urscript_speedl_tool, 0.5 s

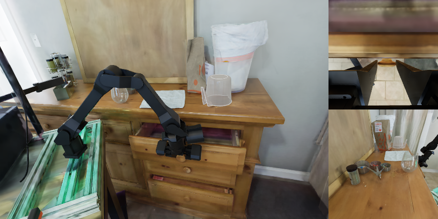R 22 527 544, 10 92 39, 96 1 -28, 40. Camera 351, -5 46 89, 100 10 0

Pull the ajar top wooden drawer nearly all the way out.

speedl(in_tool([-0.038, -0.001, -0.016, -0.01, 0.00, 0.01]), a=5)
rq_move(168)
